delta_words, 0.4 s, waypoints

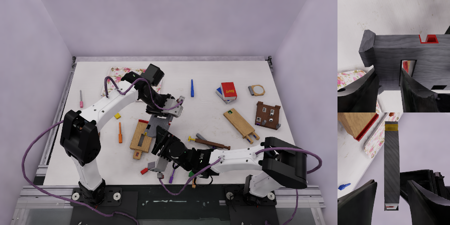R -24 805 407, -64 40 65, -54 -84 -1, 42. L -20 795 496, 54 84 0, -37 24 -90, 32. Camera 952, 0 85 53, 100 0 0

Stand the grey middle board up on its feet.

R left 21 down 11 away 13 tipnear 1 close 8 L up 2 away 1 tipaway 0 close 32
